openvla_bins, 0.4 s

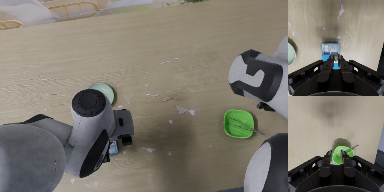R 339 11 927, 0 41 91, 21 89 -40, 24. L -116 152 939, -1 43 91, 19 89 -41, 11. Camera 983, 0 -41 -91

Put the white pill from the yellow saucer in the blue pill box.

128 128 128 128 128 128 72 132 132 134 128 128 127 32
